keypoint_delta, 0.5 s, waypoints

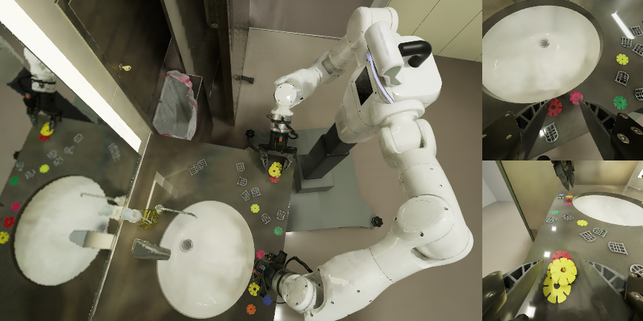R 132 1038 302, -8 57 -81, -100 0 10, 57. L 67 1008 -44, -35 91 24, 53 -2 85, 50. Camera 1071, 0 95 31, 100 0 0

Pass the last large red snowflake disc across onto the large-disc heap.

R502488504504500499496500501 L496520478498500496502500504
